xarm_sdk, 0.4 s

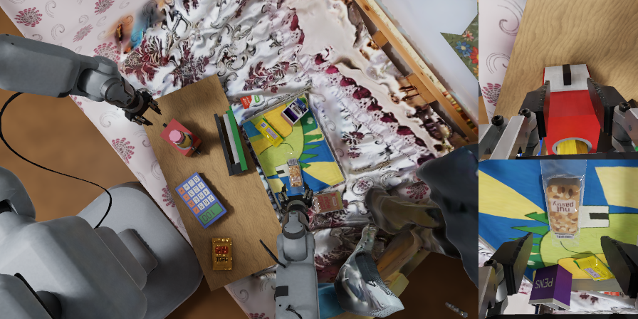R 552 -165 98, 40 37 -84, -83 54 -16, 62. L 340 267 198, 7 -30 -95, 98 21 0, 34. Camera 438 -45 1390, 2 5 -100, 78 -63 -1
right.set_servo_cartesian([552.4, -164.8, 98.0, -169.5, 31.7, -117.8])
right.set_gripper_position(524)
left.set_servo_cartesian([340.4, 267.0, 198.2, 179.8, 18.2, 102.2])
left.set_gripper_position(284)

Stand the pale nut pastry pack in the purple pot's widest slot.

right.set_servo_cartesian([548.2, -175.8, 93.9, -169.5, 31.1, -114.9])
left.set_servo_cartesian([340.4, 267.1, 198.2, 179.8, 18.2, 102.2])
